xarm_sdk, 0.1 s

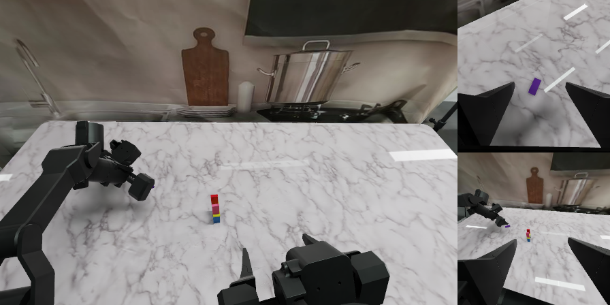R 283 -75 296, 88 20 -42, 22 -98 -1, 86. L 573 249 76, 48 -30 -83, -56 -83 -2, 85. Camera 165 -6 621, 68 -1 -73, -1 -100 0
right.set_servo_cartesian([283.3, -75.1, 295.6, -178.5, -64.9, 11.4])
right.set_gripper_position(847)
left.set_servo_cartesian([572.7, 249.4, 75.9, -178.6, -34.3, -34.7])
left.set_gripper_position(839)

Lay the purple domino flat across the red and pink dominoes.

right.set_gripper_position(850)
left.set_servo_cartesian([583.4, 253.3, 47.1, -179.4, -34.6, -37.2])
